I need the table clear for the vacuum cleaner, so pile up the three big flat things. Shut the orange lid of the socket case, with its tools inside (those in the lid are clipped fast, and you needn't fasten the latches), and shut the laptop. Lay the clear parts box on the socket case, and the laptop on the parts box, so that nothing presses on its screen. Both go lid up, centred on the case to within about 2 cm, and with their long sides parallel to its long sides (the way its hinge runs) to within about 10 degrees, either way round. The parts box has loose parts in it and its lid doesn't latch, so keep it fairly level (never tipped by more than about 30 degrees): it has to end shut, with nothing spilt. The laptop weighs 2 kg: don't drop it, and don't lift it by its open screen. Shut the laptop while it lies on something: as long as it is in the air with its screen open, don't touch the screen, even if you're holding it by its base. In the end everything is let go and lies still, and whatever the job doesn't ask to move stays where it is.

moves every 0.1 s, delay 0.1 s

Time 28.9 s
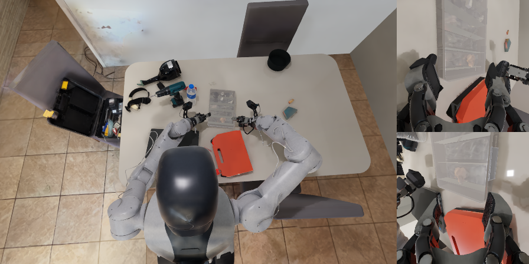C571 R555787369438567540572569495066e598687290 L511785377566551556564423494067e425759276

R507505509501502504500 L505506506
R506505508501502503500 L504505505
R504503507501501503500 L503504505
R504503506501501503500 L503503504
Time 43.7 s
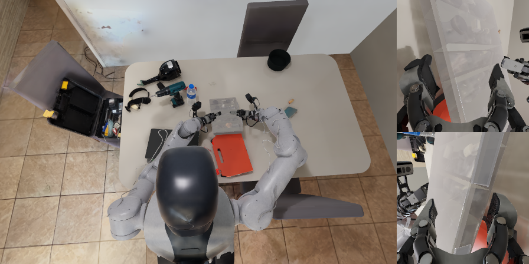C571 R551783377421555528557582502078e594701297 L527783375568551553558418503079e437758277

R497499499 L503498499
R497499499 L503498499
R497499499 L503498499
R497499499 L503498499
R497499499 L503498499
R497500499 L503498499
R498500496501499500500 L503498496502501499500
R499500493503499500500 L502499493504501500500
R500499488504498501493 L503500486504500500494
R501499484504498501493 L503501482503500500494
R503499478504498501492 L505501475502501500492
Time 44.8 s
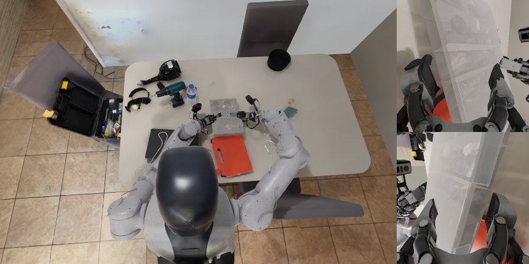C571 R552784373421554530558581507074e596699294 L527783372568548555558419499076e436760273

R503498474504497501494 L506500471502501500494
R504498470502497501500 L508500466500501499495
R504497468500497501500e521494477 L508500463498502499500
R503497467500497501500e522497475 L509499462498502499500
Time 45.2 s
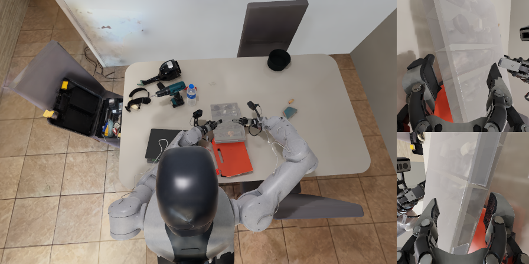C571 R554785361420553528558581512071e602695288 L528783360568548555558419499072e434765266

R503495469501497502500 L509499462498501500500
R503496468500497502500 L509500462497501500500
R503498467500496502500 L509501462497502499500
R502498467500496501500 L509501462498502499500
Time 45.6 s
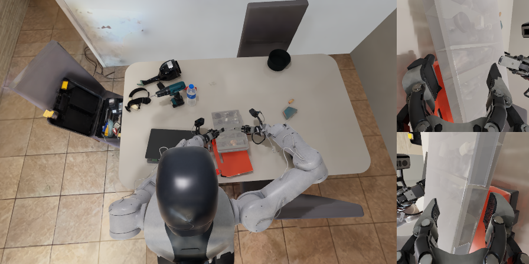C571 R556784349419553524557581514071e610694279 L531783346569550553558419502072e432768258

R502499467500497501500e519506469 L509502462497501499500
R502499467501497502500e520510466 L510502461497501499500e504507473
R502498467501497503500 L509502462498501499500e505506472
R502499470499497502500 L510502464496501499500
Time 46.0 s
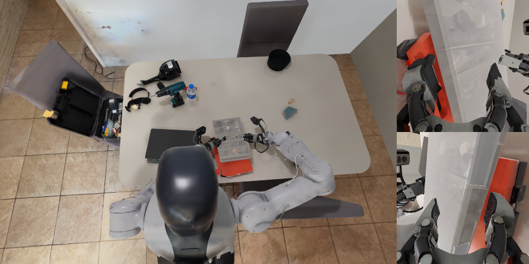C571 R559785336418553521556581517071e615695268 L533784332569552551558419504072e432771250

R501500473498497501500 L509502467495501499500
R500500477498497501500 L508500473495501498500
R500500479497498501500e508510478 L507500477496501498500
R499500484497498501500e506509482 L506500482496501498500e508501484
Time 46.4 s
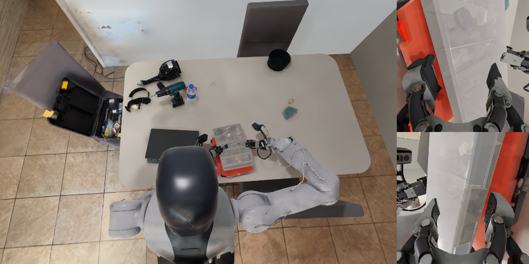C571 R560786327418554516556581516071e619697261 L535785322570554547558419509072e433772243

R497499488498499501500 L505500486496501498500e509501485
R496502493497499500500 L504501493496501498500
R496504496496499501500 L503503498496500498500
R496504497497499501504 L503503499497500499504
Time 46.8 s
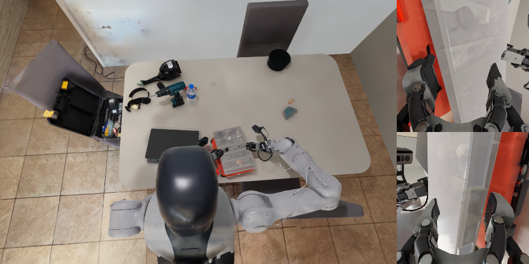C571 R560787325417555514556582513071e620699258 L536787319570556544557419512072e435772239

R497503496 L502502498
R500501497499499500506 L499500499500500499505e505500492
R502500499 L496500499e505500490
R506500500 L493502499
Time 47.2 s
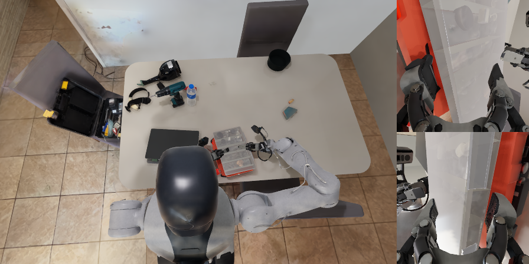C571 R560787324417555512556582513078e619699260 L536786318572555543556418512078e435772238

R508501502 L490504499
R510501502 L488506499
R511502501 L487509498
R513501503 L485508497e497500488
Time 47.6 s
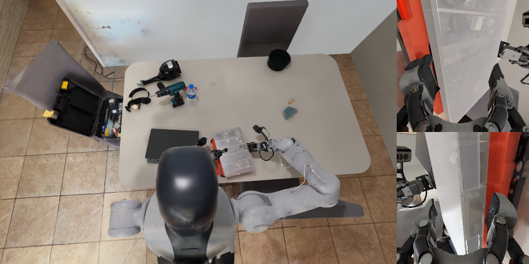C571 R563787325417555512556582513078e619698260 L533786318572554543555417512078e434772235

R514499503 L484505496e498500487
R514494503 L484497498
R514488503 L485492498
R512480503e506510478 L487485499
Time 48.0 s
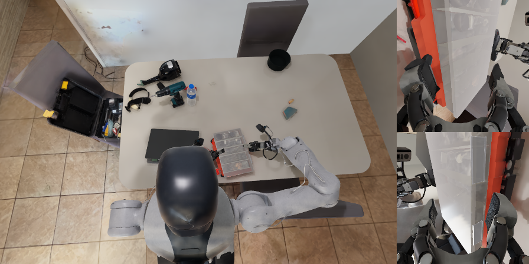C571 R568784326417555511556582513078e620699258 L528783316572554543555417512078e433772233

R509474503e507516471 L489479500
R504481504 L493486501e506500500
R501492504 L497498501e507500496
L498505500
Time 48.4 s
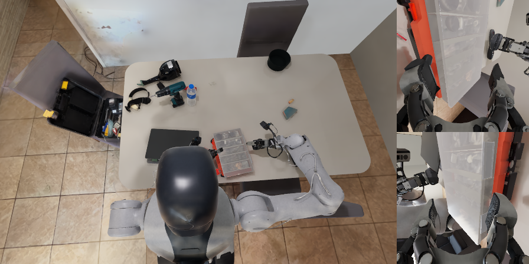C571 R570777327417555512556582513078e621702252 L526776316572554543555417512078e432772233

R501502499 L497506500
R501502499 L497506500
R501502499 L497506501
R501502499 L498504501
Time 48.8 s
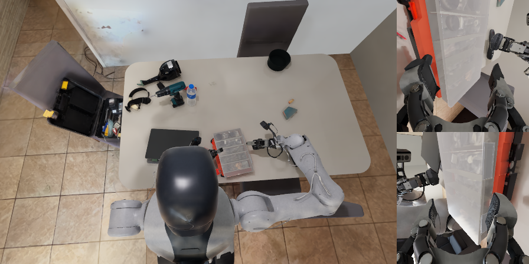C571 R570777327417555512556582513078e621702251 L526777316572554543555417512078e433772233

L498503500
L499502500
hold
hold
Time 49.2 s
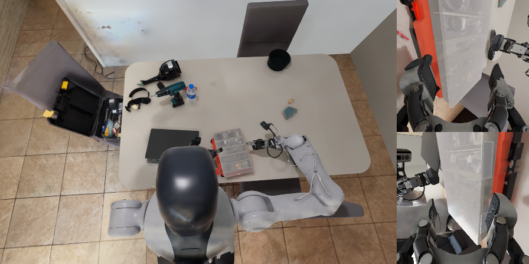C571 R570778326417555512556582513078e621702251 L526777316572555543555418513078e432772234

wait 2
R497496502498505499500 L485498503498501504500
R494492505496510498500 L471496507496501507500
R490486508498511499500 L466490514499500507500e486500519
R492487506497511497500 L467491513499501506500e490499515
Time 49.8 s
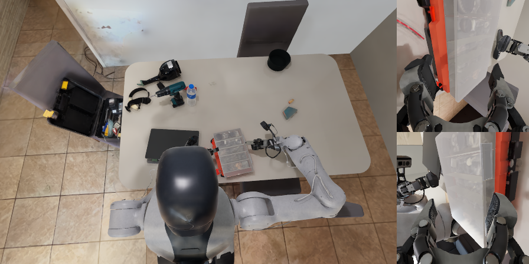C571 R568776328420556520558582503078e621698250 L517777318567563539562423516078e428772238

R491491503495511497500 L466493512497501506500
R490492503496510497500 L466494513497500507500
R487493503496511497500 L467496514498500507500e494498515
R483495502495512498500 L467498514497500506500
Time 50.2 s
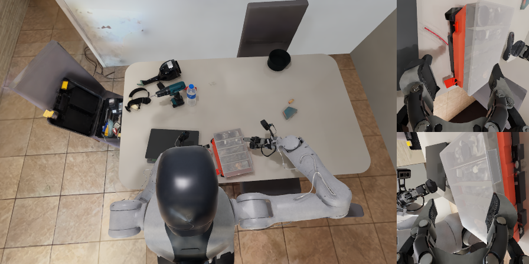C571 R564773330426561529560579487078e619686250 L504776321562571534569430519078e424772244

R482496500495510498500 L467500514498501506500
R479498500496510498506 L467503515498501507500
R476499500496511497506 L467505515497501507500
R476499498496511498505 L468505515497500507500
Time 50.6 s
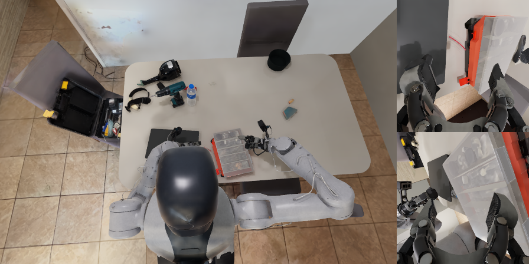C571 R557773331434566537559575471083e617681250 L490778326555578530576438521078e417769251

R475498499496510498506 L467506515497500507500
R474499500495511498505 L466507515496500508500
R473499500496510499500 L467506515496500508500
R473500499496510499505 L468506514496500508500
